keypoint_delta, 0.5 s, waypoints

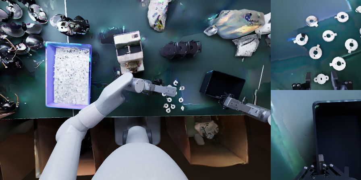R 463 683 -110, -38 90 21, 29 -10 95, 3. L 143 706 -50, 64 76 -10, -15 0 -99, 37. Camera 734, -1 100 -9, 100 1 0

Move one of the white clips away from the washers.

R500500500501500504499501496 L503517500500500504498500495
